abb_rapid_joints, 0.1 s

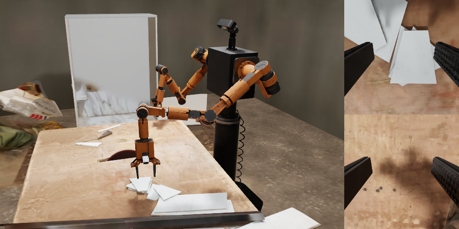R joints 121 -67 -84 -117 30 134 9, 366 -386 93, 23 3 -97, 1 -100 -3, 73. L joints -146 -84 122 -46 -30 97 -98, 648 391 83, -3 -1 -100, 98 -17 -2, 71. Camera 980 1681 882, -32 -88 -34, -94 34 0
T_ROB_R: MoveAbsJ [120.6,-67.5,-84.4,-116.8,30.2,133.6,9.1], vmax, fine, tool0;
T_ROB_R: g_MoveTo 72.6;
T_ROB_L: MoveAbsJ [-146.0,-84.3,122.2,-46.2,-30.4,97.0,-98.3], vmax, fine, tool0;
T_ROB_L: g_MoveTo 71.0;

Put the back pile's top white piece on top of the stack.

T_ROB_L: MoveAbsJ [-145.7,-84.1,122.0,-46.4,-30.4,96.9,-98.3], vmax, fine, tool0;
T_ROB_L: g_MoveTo 72.6;
